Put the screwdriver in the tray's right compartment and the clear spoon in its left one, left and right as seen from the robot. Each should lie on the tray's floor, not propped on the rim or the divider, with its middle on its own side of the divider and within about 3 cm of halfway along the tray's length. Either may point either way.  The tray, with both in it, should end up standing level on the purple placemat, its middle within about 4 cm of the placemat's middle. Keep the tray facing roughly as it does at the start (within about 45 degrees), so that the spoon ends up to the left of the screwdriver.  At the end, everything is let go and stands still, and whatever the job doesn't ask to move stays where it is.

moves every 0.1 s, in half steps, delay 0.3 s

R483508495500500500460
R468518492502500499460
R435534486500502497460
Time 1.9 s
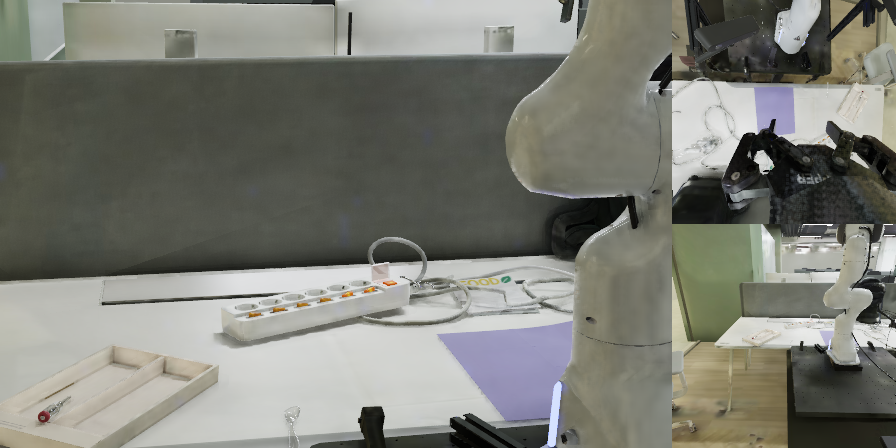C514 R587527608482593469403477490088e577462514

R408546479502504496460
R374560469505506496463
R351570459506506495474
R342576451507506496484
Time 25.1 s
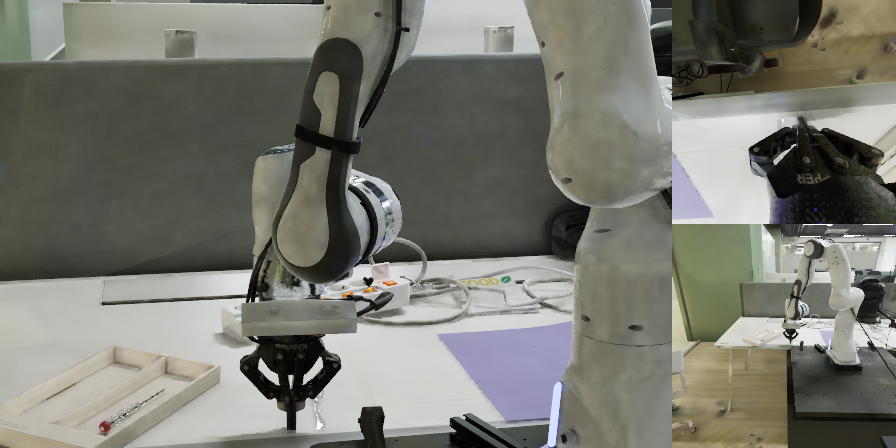C514 R486645559500600500400500494000e530480534

R522426539500498500513
R534436557
R541450570
R538472559
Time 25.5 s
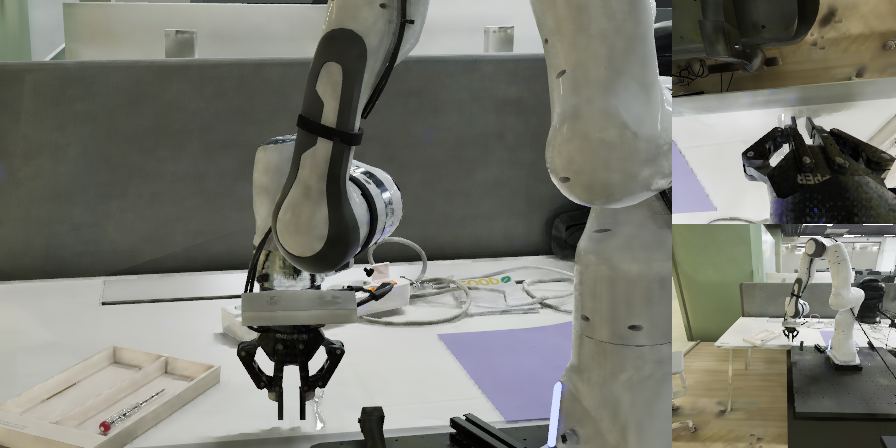C514 R486641562500600501400500495025e533478533

R529486546
R514496520
hold
R492502494
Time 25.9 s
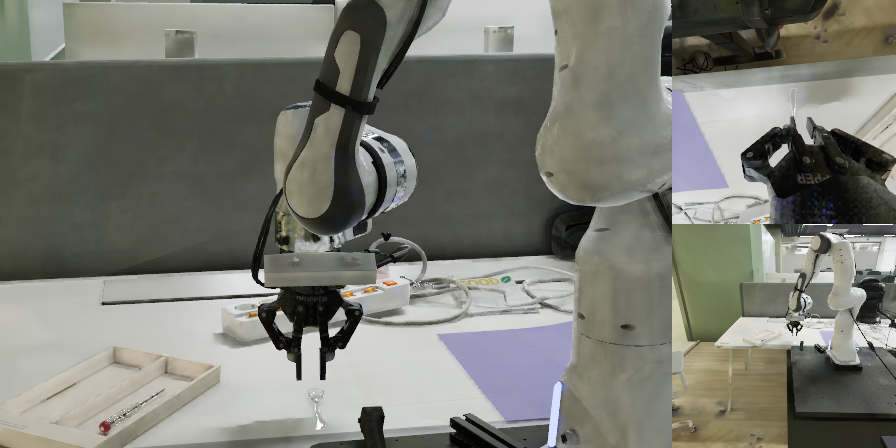C514 R492633573500600502400500495026e541473533

R488502492
R491500495
R494500502
R497500505
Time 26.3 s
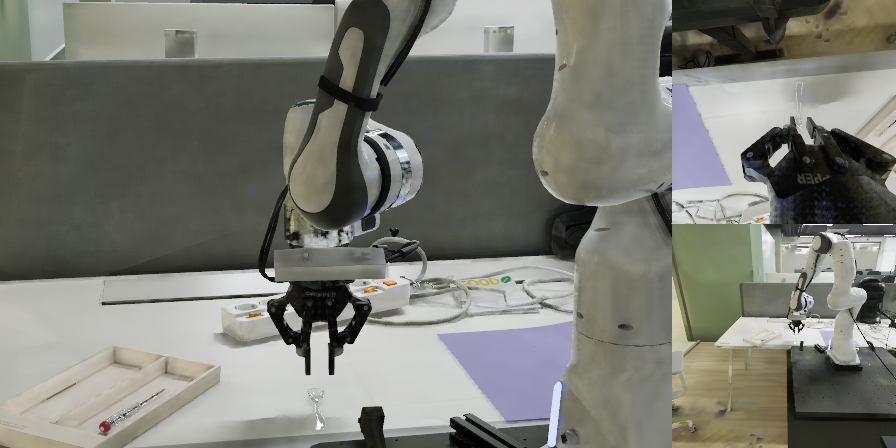C514 R494633575500600501400500494026e542473534

R499500506
R500502503
hold
hold
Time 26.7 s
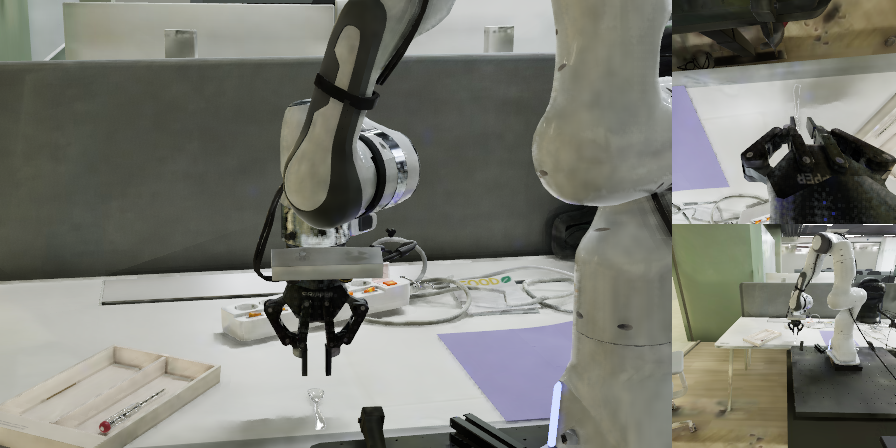C514 R493632574500600500400500494026e542473534

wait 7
R498512501500498500500
R498522501500494500500
R498538504500490500500
R497552505500488500500
R495552509501492502500
R493548511503494503500
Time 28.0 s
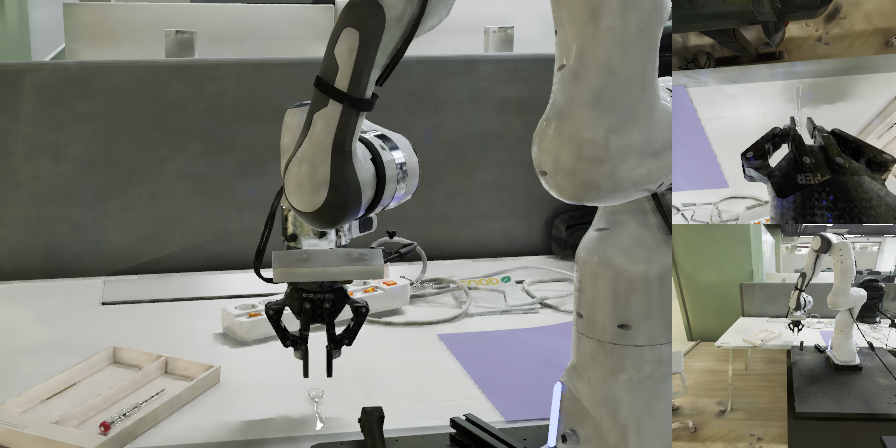C514 R494634574501600499400501492026e541474535

R494536512504496502500
R496528514504496502500
R497520515504496502500
R499516514505496503500
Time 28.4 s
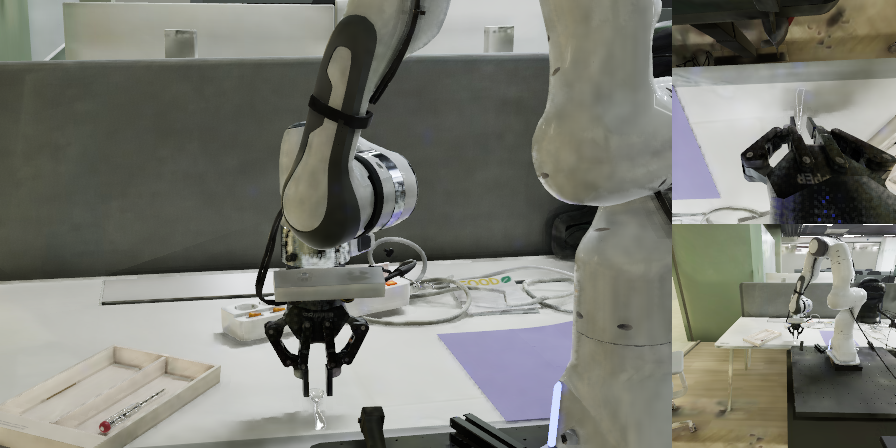C514 R494640573501600498401501490026e538477538

R499512514505496503500
R500510513505496503500
R500508513506496501500
R500506513506496501500
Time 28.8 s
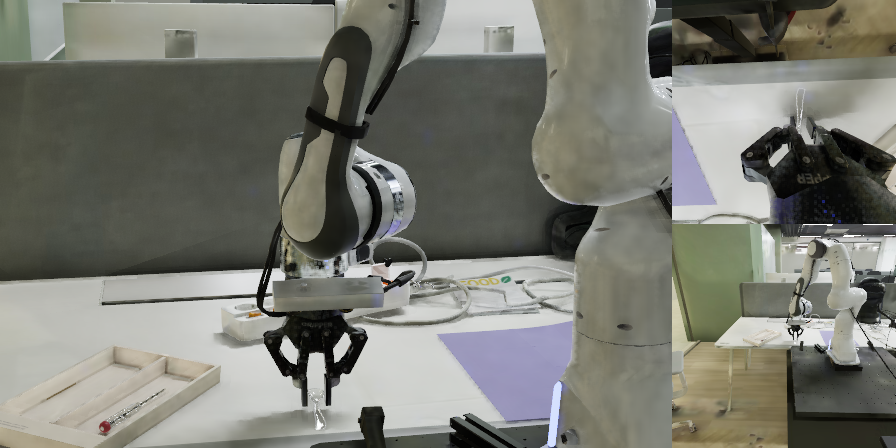C514 R493643573501600497401500490026e536480541

R500506513506496501500
R499506511506496501500
R498506510504496502500
R498504510504496502500
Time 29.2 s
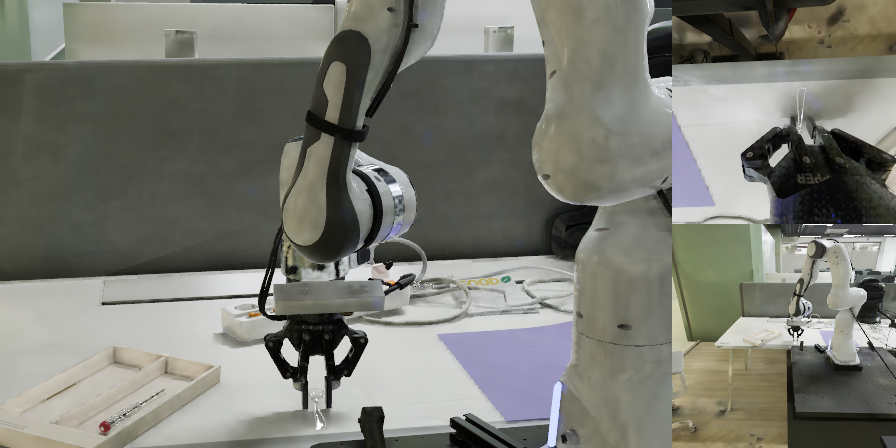C514 R494644574501600497401500490026e536480541

R498504510504496502500
R498502510504496502500
R499502508504496502500
R499502508504498502500
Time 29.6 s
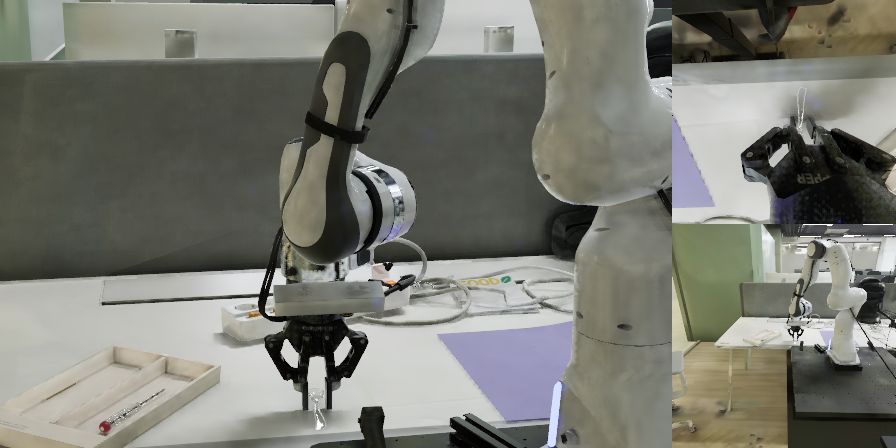C514 R493644574501600497401501490026e535481542

R502502506
hold
hold
hold
R499498496
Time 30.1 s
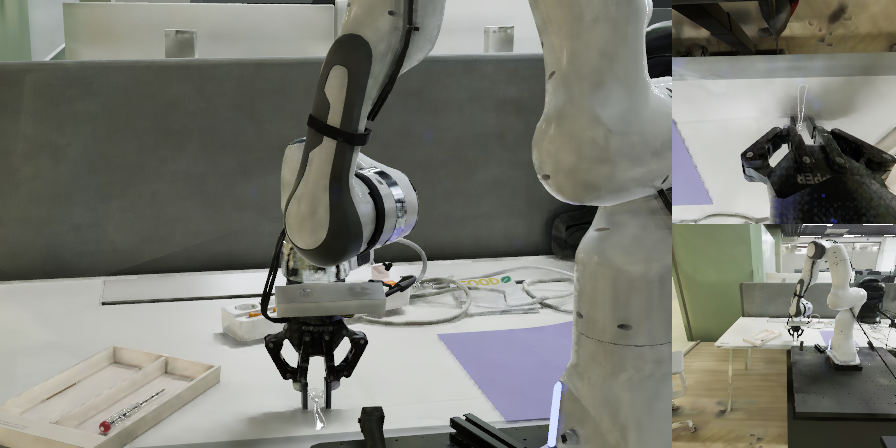C514 R493645575500600499401500488026e535481542

R499498496
hold
hold
hold
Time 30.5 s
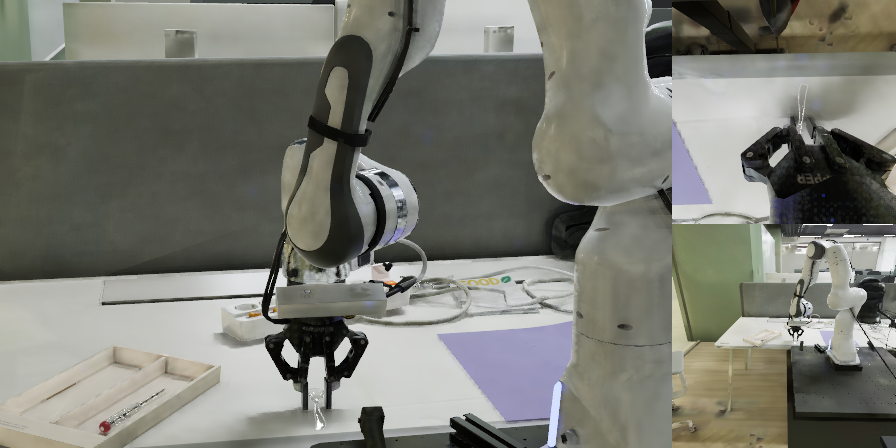C514 R493645575500600499401500488026e535481542

hold
hold
R502498499500500500474
R502498499500500500474
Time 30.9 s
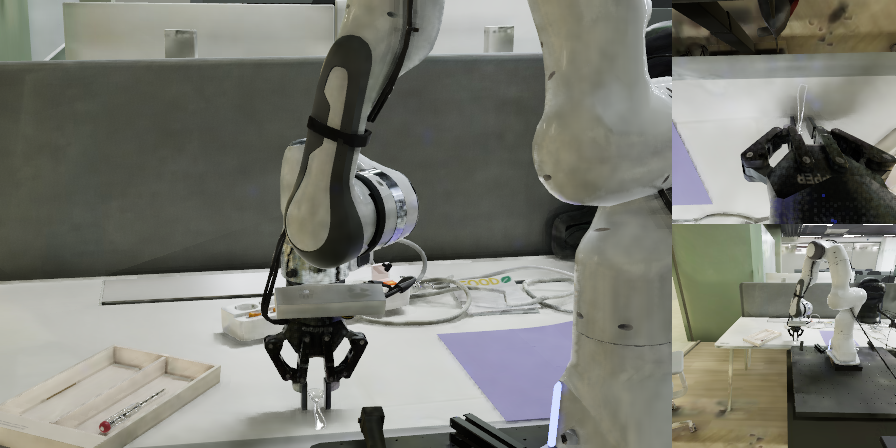C514 R493645575500600499401500488026e535481542

R502498499500500500478
R502498499500500500488
R500498500500500500490
R500498500500500500490
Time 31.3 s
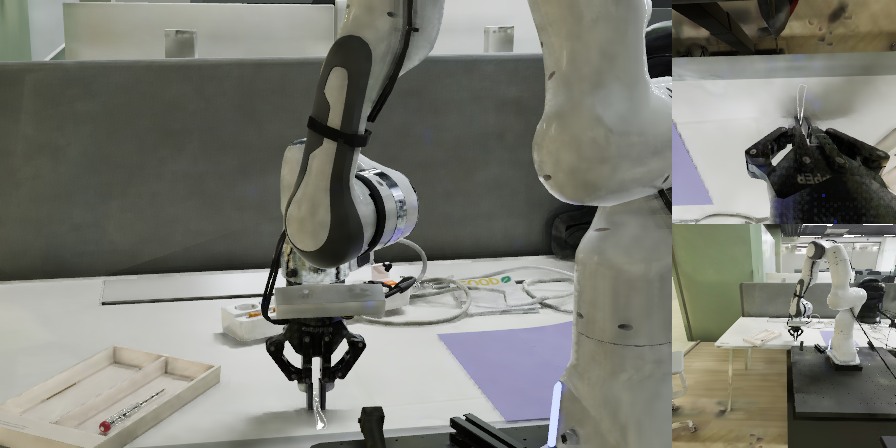C514 R493645575500600499401500489011e535481542

R500498500500500500490
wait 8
R500480503
R501462507
R489430512
R480404516
R433406516499512498490
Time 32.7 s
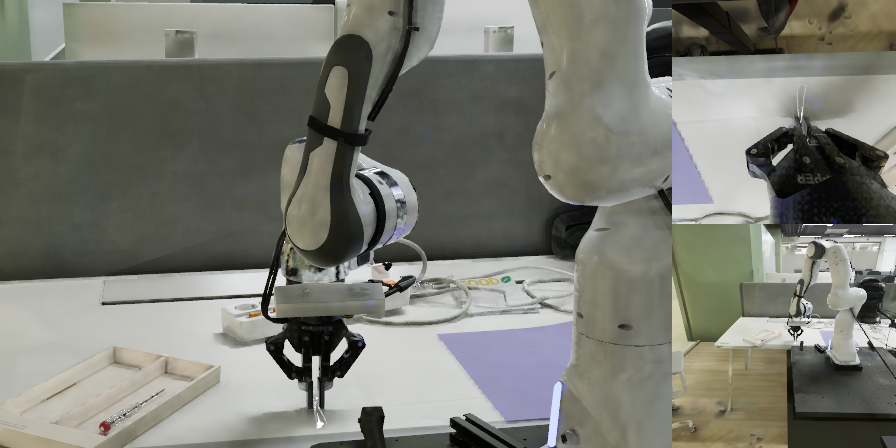C514 R493644575499600500401499489010e535480541

R389418516497524500490
R348450510497534500490
R323480505494536499490
R314506502493538498490
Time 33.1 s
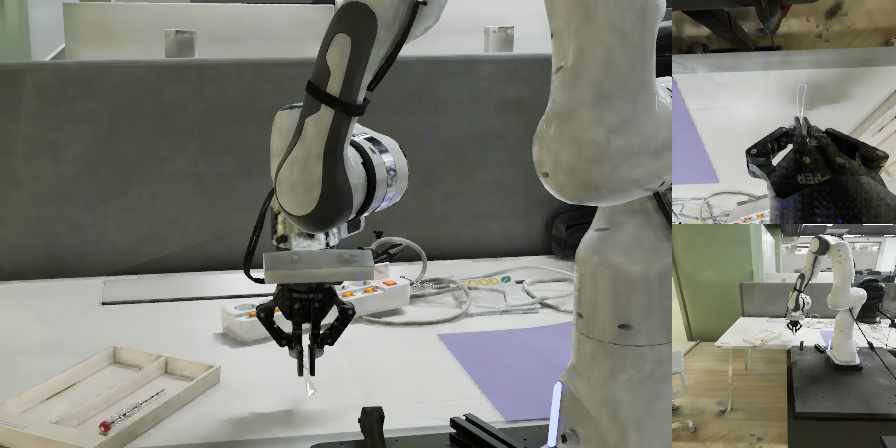C514 R488632579500600502400500491010e539475536

R310522508493538498490
R311534515492540496490
R310538520492540496490
R312538522493538498490
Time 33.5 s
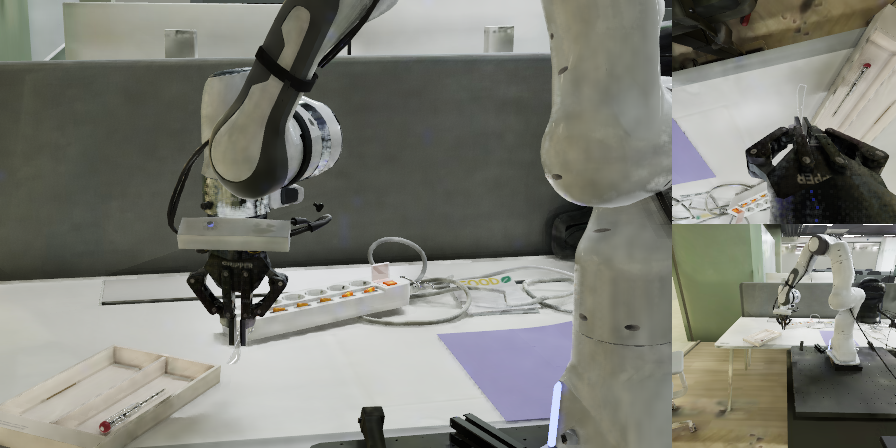C514 R464623579498600503400498508010e535477532

R312538522493538498490
R330544520495534497490
R349552517495532497490
R389564516495522497490
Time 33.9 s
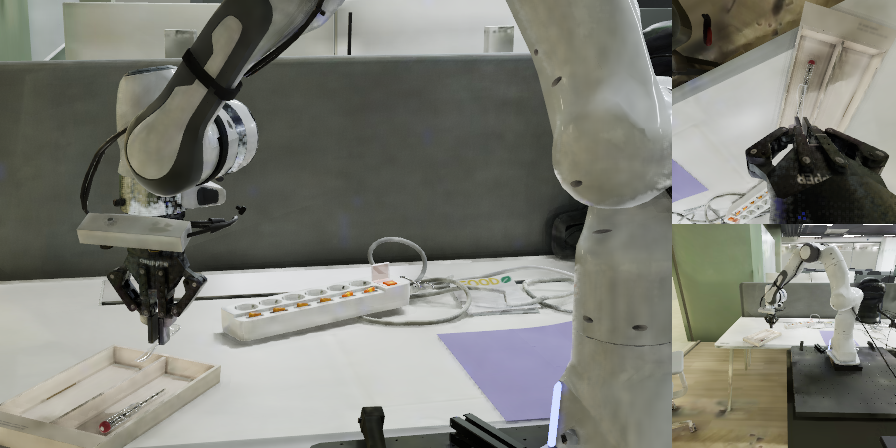C514 R438623579498600502404498527010e522486534

R423574513493516498490
R455564511493510498490
R475548510493506498490
R485532507493504498490
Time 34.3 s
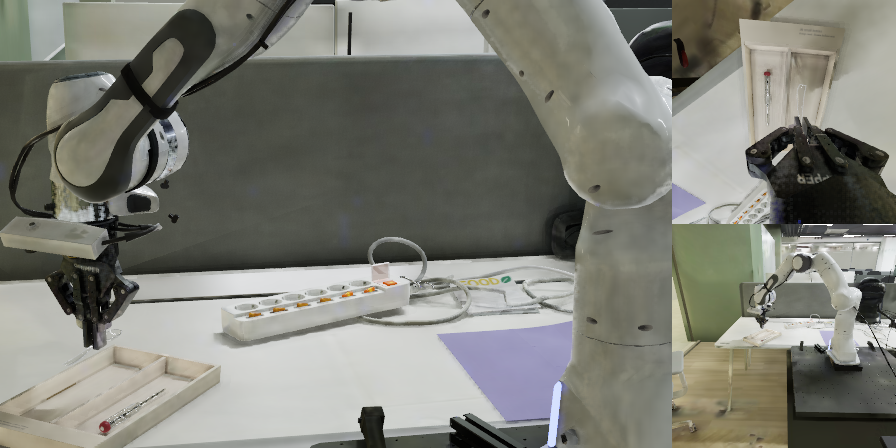C514 R419626581499600503408498540010e512498535

R490522503493504498490
R492518499493504498490
R493520498493502498490
R494520499
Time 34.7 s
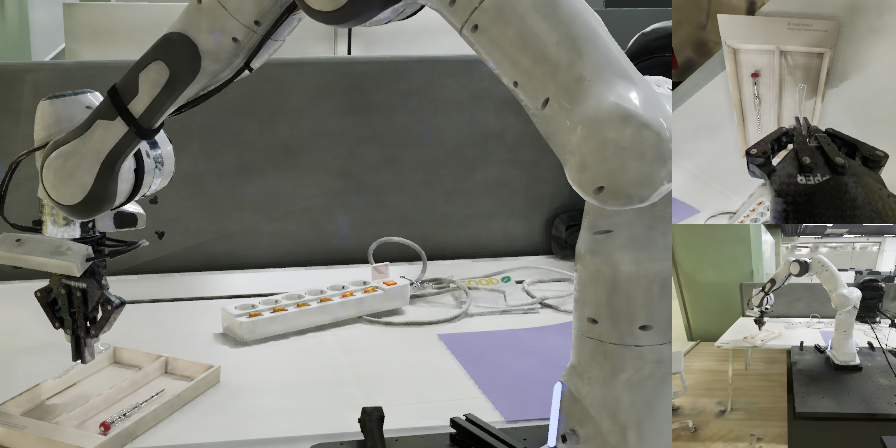C514 R415631582499600503409498542010e508505536

R496518501
R497510503
hold
hold
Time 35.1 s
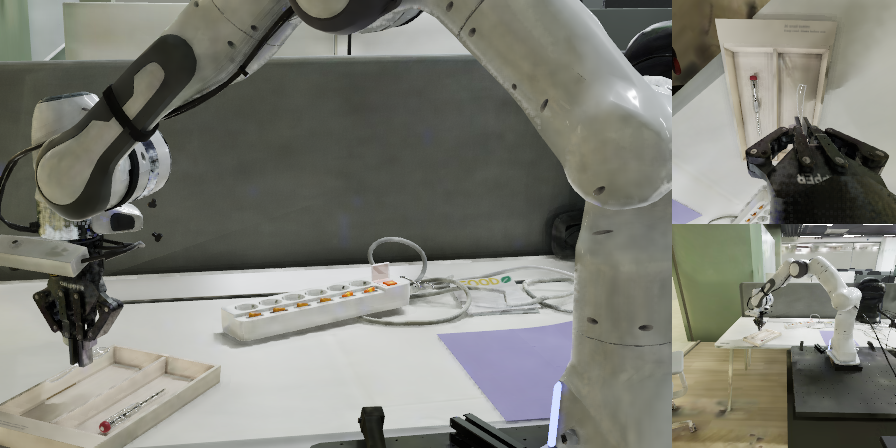C514 R414633582500600501410500544010e507506536

R502494499
R503496497
R504496499
R504498499
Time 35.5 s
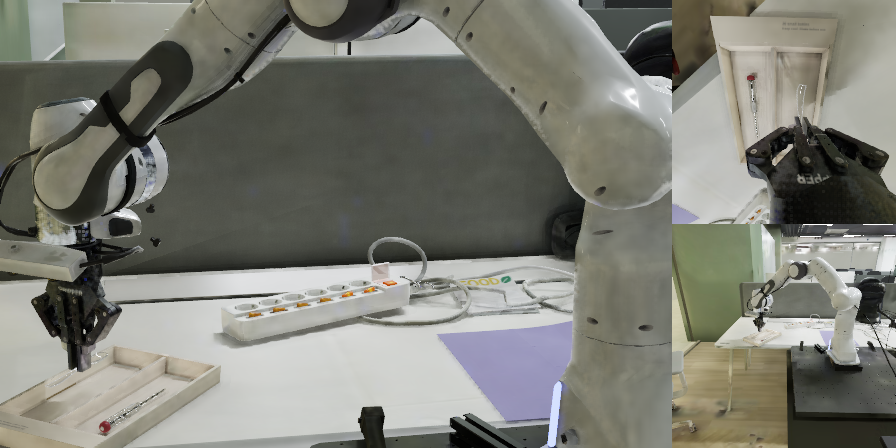C514 R414634582500600500410500543010e506508537

R504498499
R504498499
R504498499
R504498499
R504506499
R504516499
R504532499
R503548500500502500490
R500552503
R494550505
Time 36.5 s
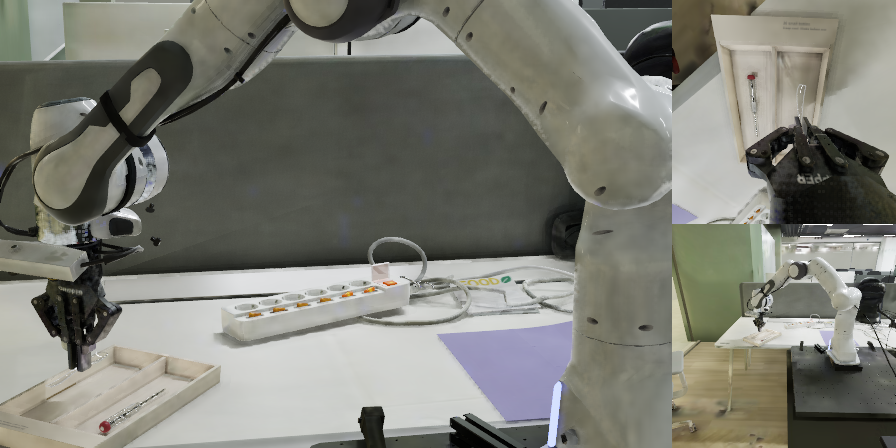C514 R414634582500600500410500543010e506508537

R488540507
R484532508
R481524508
R481522508
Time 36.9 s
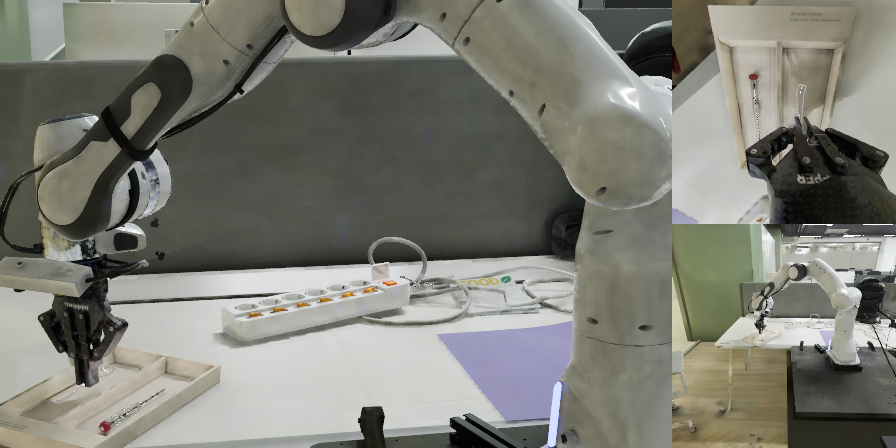C514 R416640581502600499410502543010e506511537

R481518508
R481516508
R481514508
R481512508
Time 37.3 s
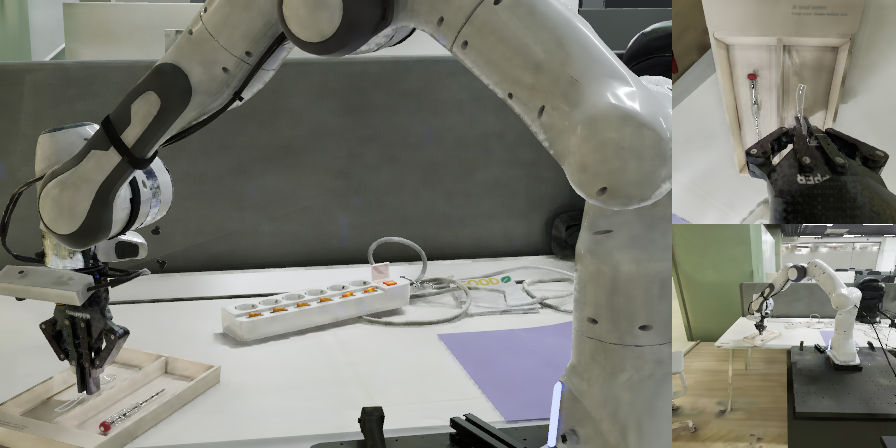C514 R417642581502600499410503543010e505512538

R484512505
R490508503
R494504502
hold
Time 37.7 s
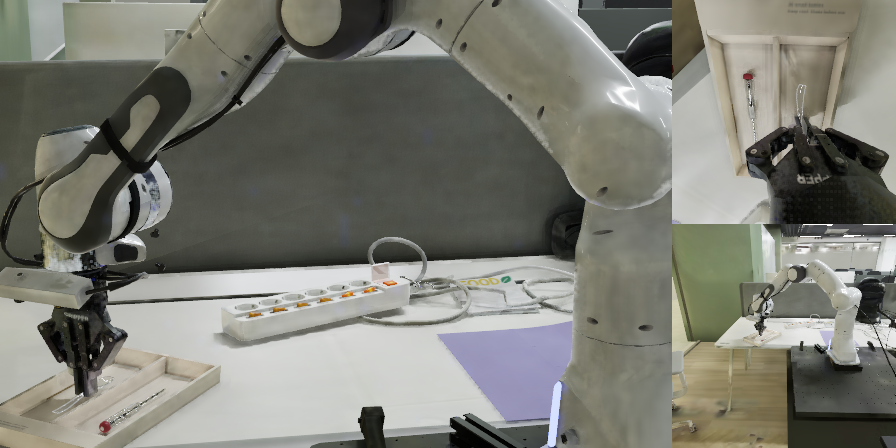C514 R415643582501600500410501543010e505513538

hold
hold
hold
hold
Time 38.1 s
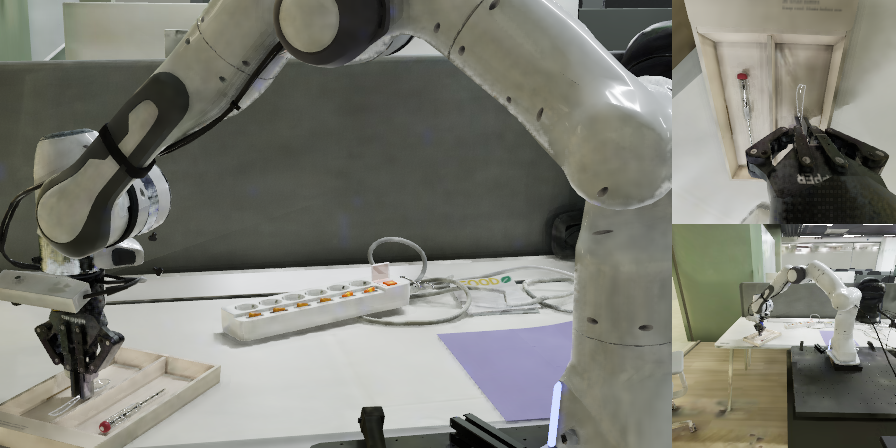C514 R414644582500600500410500543010e504514538

R502500499500502500516
R502500499500502500516
R502500499500502500515
R502500499500500500506
hold
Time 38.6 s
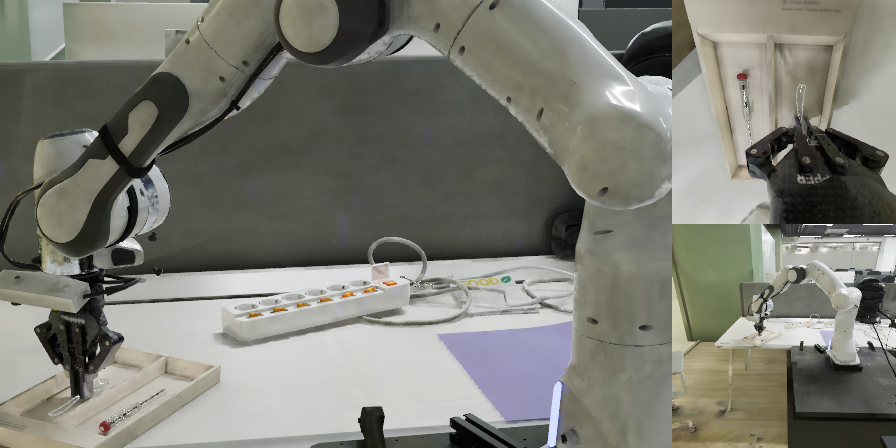C514 R414644582500600500410500543015e504514538

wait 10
R503484500
R502468499
R511444491
R520422484
R542430463
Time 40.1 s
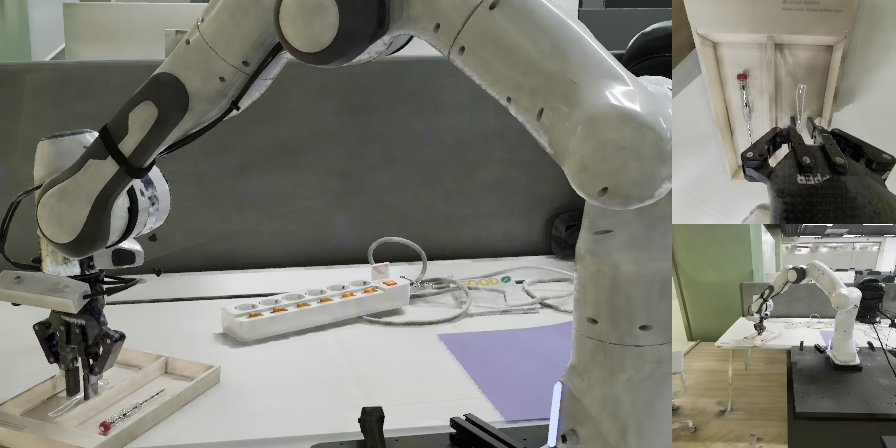C514 R414644582500600500410500543026e504514538

R562444447
R567464443
R564478448
R548484466
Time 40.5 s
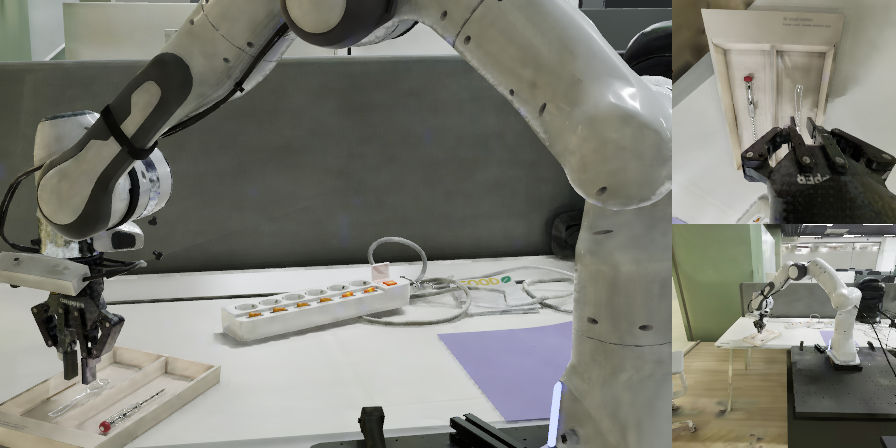C514 R415637581499600500410499543026e506509536

R533486481
R521484491
R512484496
R507484496
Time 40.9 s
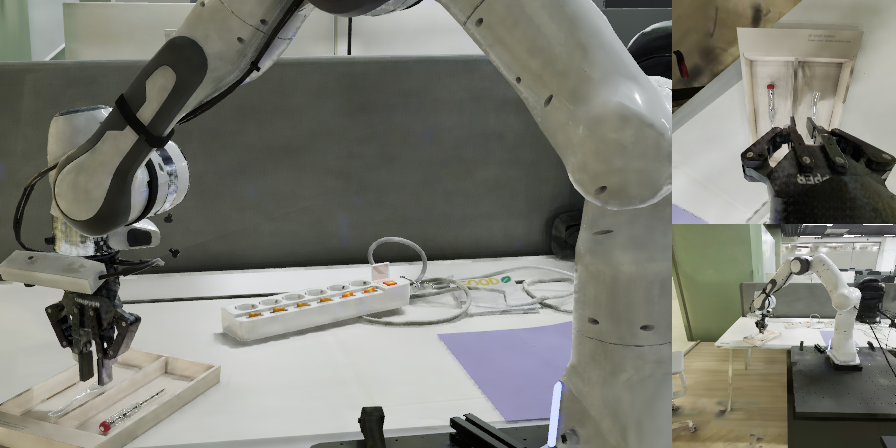C514 R421635574500600500410500543026e509501534

R506486498
R506488498
R506492498
R503496497
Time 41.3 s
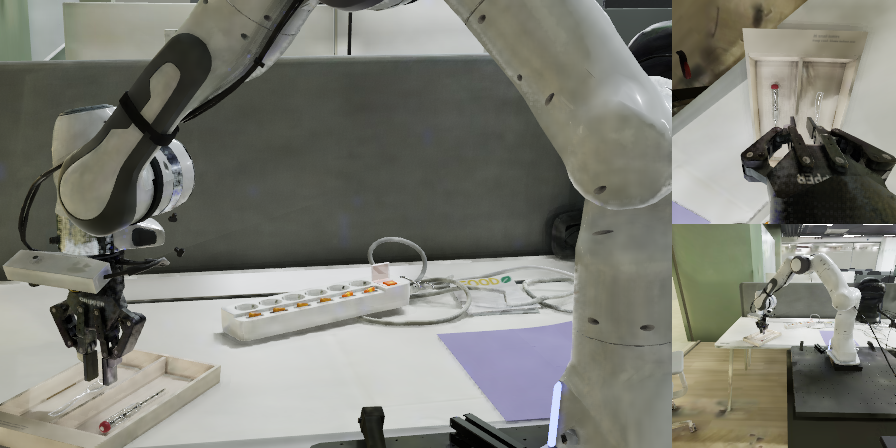C514 R423635574500600500410500543026e510500533

hold
hold
hold
hold
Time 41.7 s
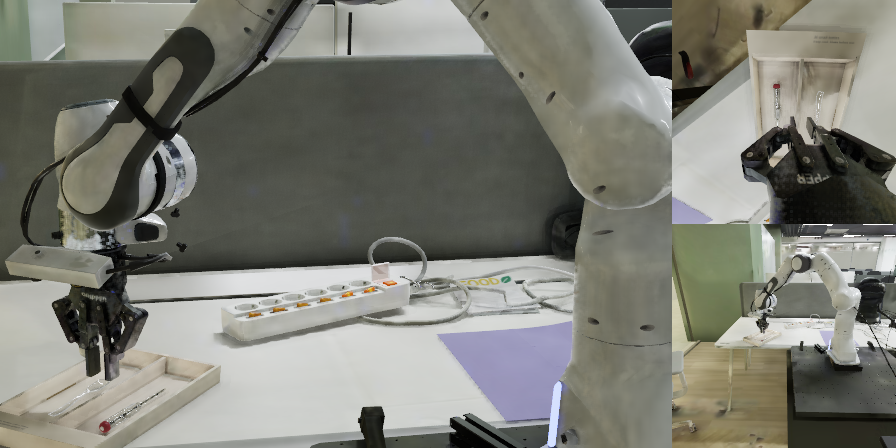C514 R423633574500600500410500543026e511498533

R497518500
R498536501
R498548501
R495558504
R493552504
R489544506
R487532506
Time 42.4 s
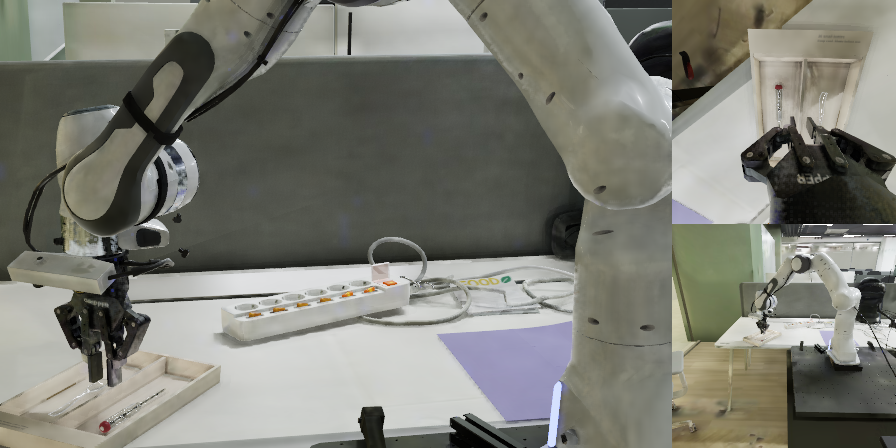C514 R424636573500600500410500543026e510499533

R485524507
R484518508
R484516508
R484514508
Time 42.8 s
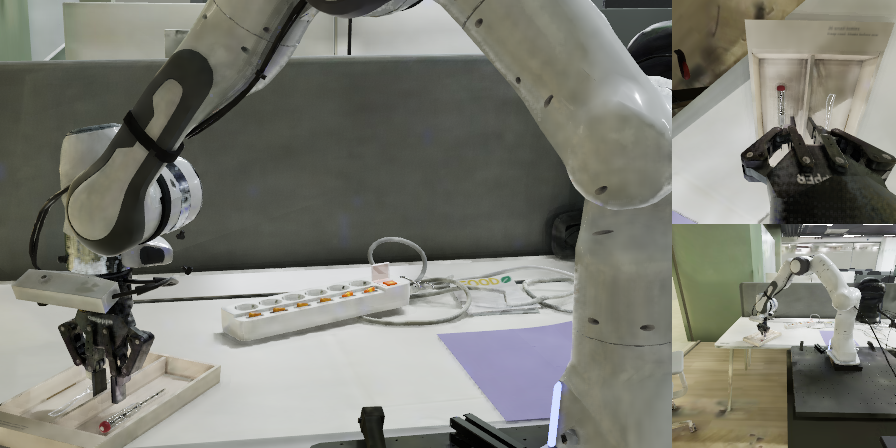C514 R425641572500600499410501543026e509502534

R482514507
R482514507
R485514507
R489510506
R493506504
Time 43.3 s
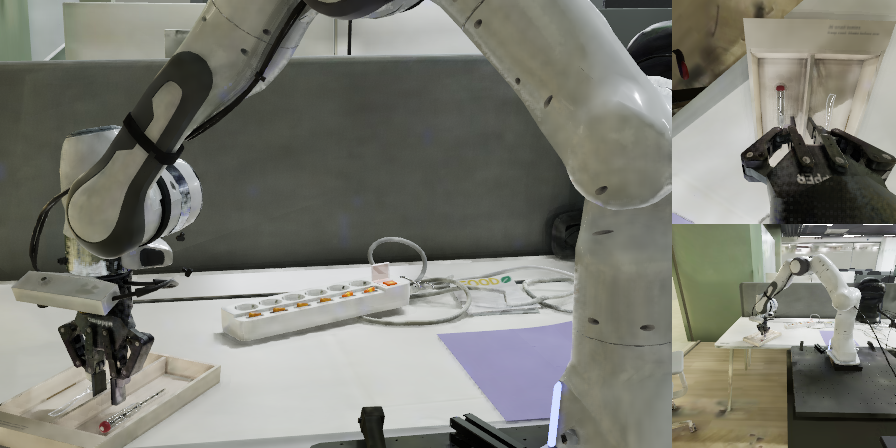C514 R425642573500600500410500543026e508502534

R497502503
hold
hold
R502496499
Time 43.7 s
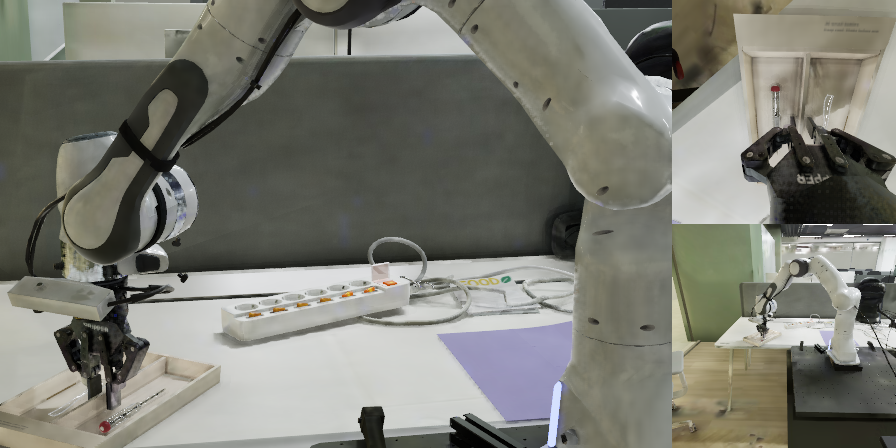C514 R423643573500600500410500543026e507505534

R503496497
R503498497
R503498497
R504498499
R504498499
R504498499
R504498499499500498474
R504498499499500498474
R504498499499500498478
R504498499499500498489
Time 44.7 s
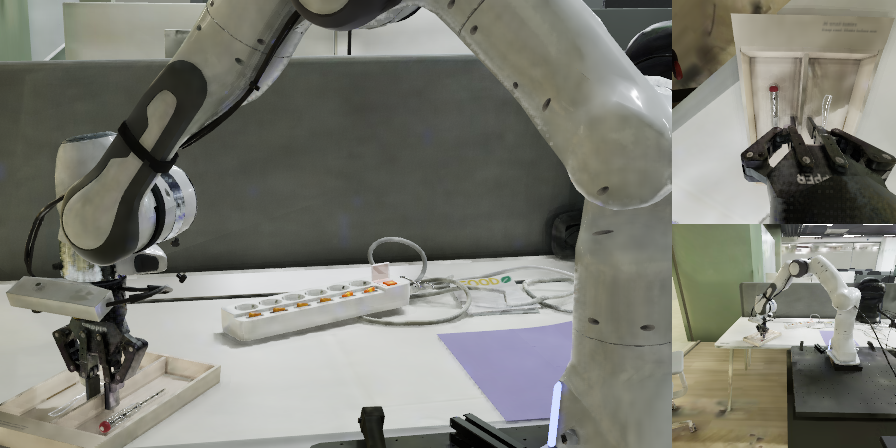C514 R423644574499600500410500543024e507505534

R503498497499500498495
R503498497499500498495
R503498497500500500495
R503496497
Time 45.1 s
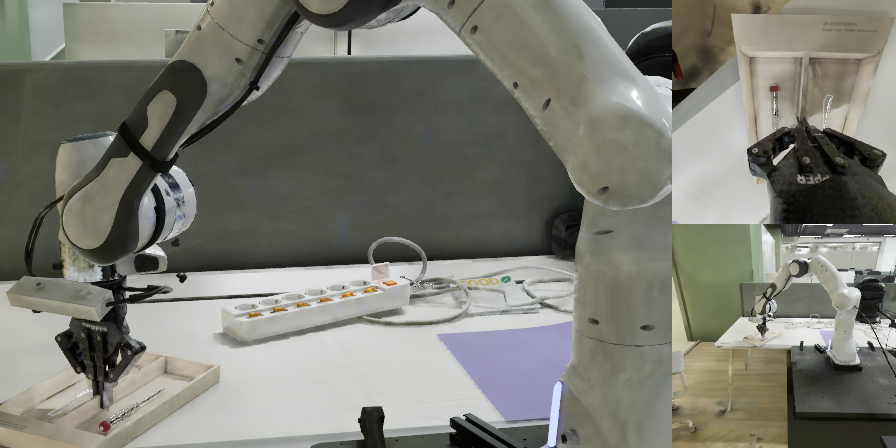C514 R423644574499600500410500544005e507505534

R503498497
R503498497
R503498497
R502498499
R502498499
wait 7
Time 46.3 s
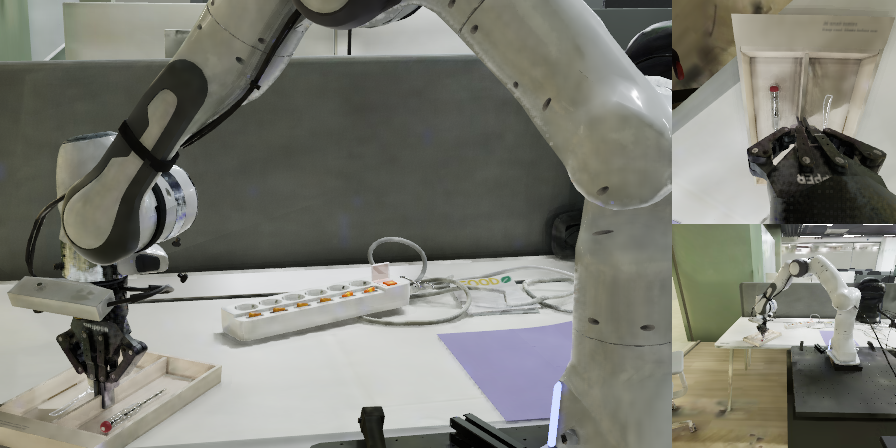C514 R423643573500600500410500544005e508504534

R500488500
R501476502
R510452502
R521432504
R560428513499496498495
R596430520499492498496
R632452526499488498495
R653472530499488498496
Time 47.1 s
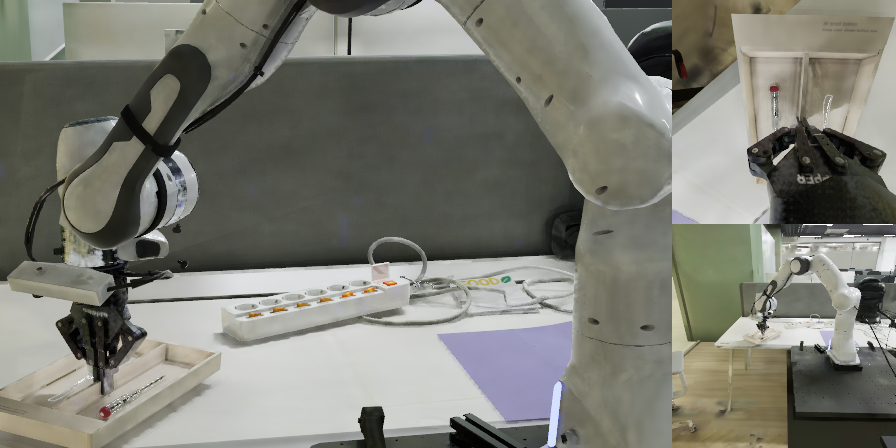C514 R425636574499600500410499543005e511499533

R659488530498488501495
R656494530500488503496
R652496528501488504495
R648492529502486506495
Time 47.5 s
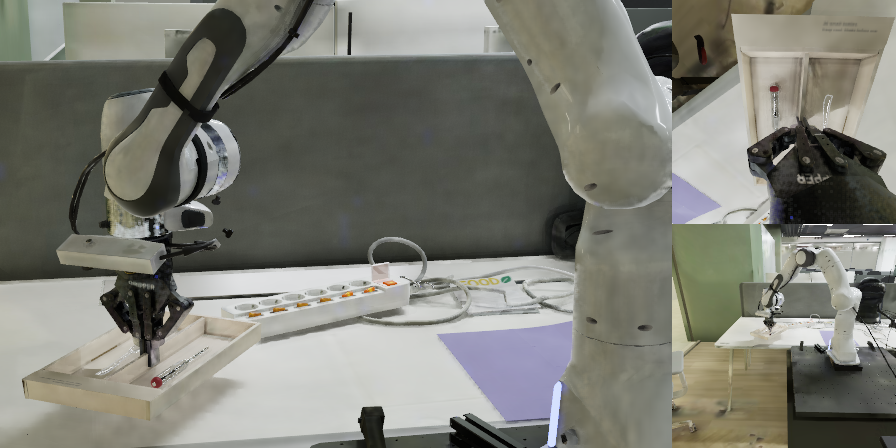C514 R441631578502600500408502539005e519489533

R646490528502486506495
R645488529502486506496
R643488530502486506495
R640488533502486506496
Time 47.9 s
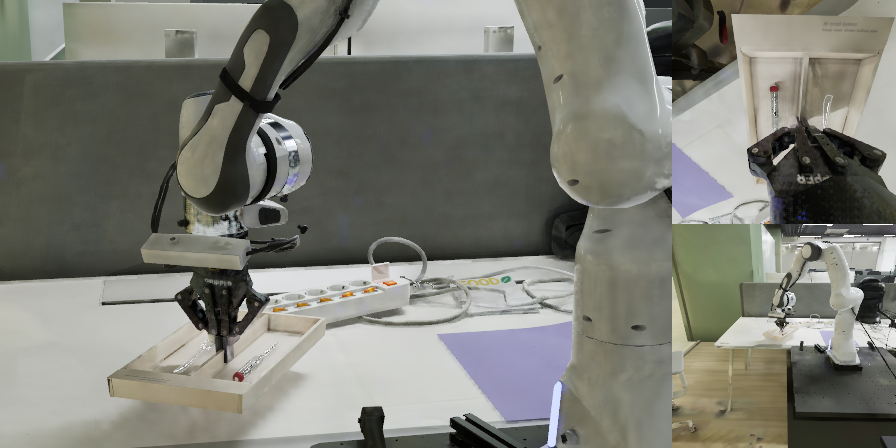C514 R465631583502600499406502534005e528482535

R639488534502486506496
R638488537504486505496
R637488538504486505496
R637488538504486505495
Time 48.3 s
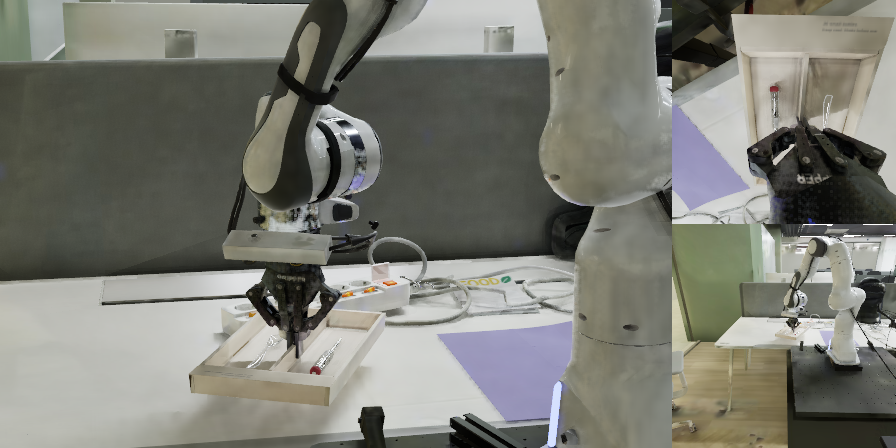C514 R489631588502600498404502528005e538476536

R635488539504486505496
R635488542504486505495
R636488544505486503496
R635490545505484503496
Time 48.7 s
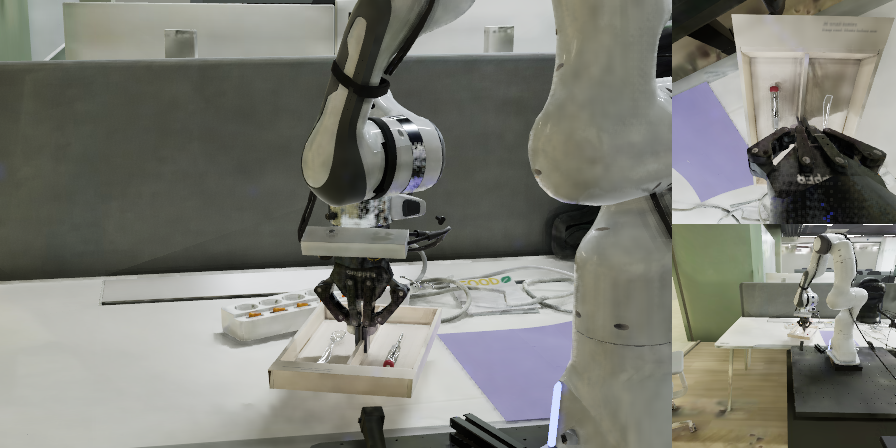C514 R512631592502600498402502522005e547473537

R635490545505484503496
R634490548505484503495
R636492549505486503495
R637492551507486502496
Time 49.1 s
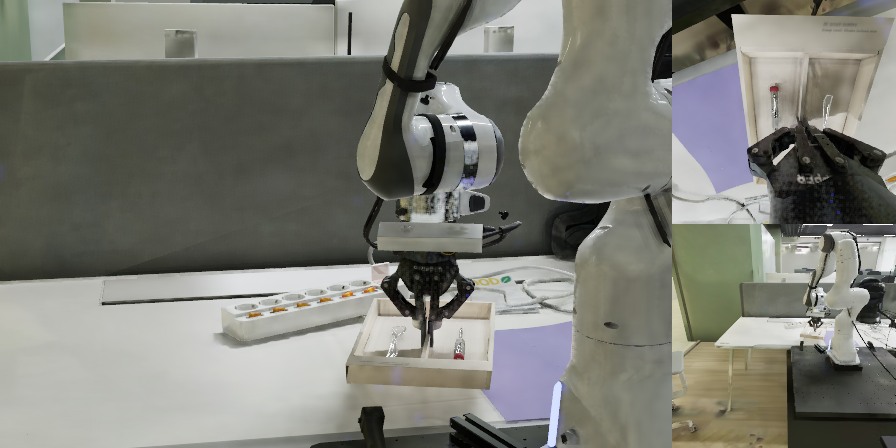C514 R534631597501600497401502516005e555471539

R631494550507486502495
R624496548507488502496
R608502547507488502496
R595508547506488501496
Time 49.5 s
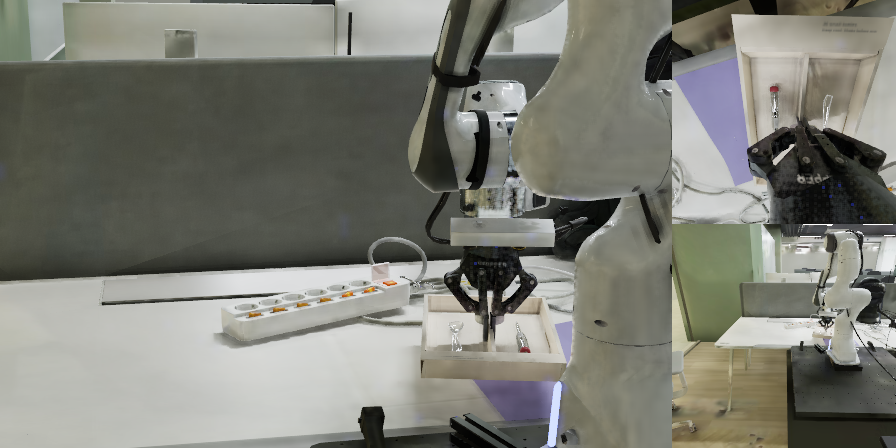C514 R556630601501600497400501509005e563470540

R572522547506490501496
R555534545506492501495
R534540542504494499496
R517542540504494499496
